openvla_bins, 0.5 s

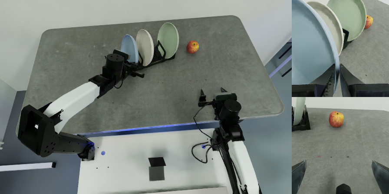R 319 -31 837, -8 -71 70, 100 -9 2, 94. L -47 -152 800, 47 -45 76, 87 40 -29, 6. Camera 831, -1 -46 -89

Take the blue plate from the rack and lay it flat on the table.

128 128 128 128 128 128 255 139 164 107 131 114 160 0
